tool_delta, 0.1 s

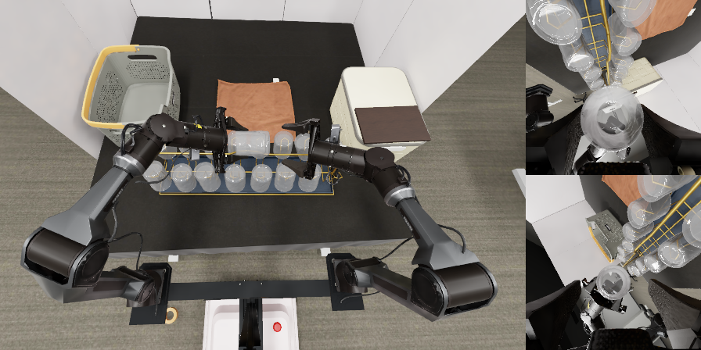R 90 539 325, -84 35 42, 6 83 -56, 97. L -31 548 331, 75 61 26, -1 -39 92, 65. Camera 850, 4 92 40, 100 -4 0

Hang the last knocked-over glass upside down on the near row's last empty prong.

R497495507502501504501 L494502497498499501489
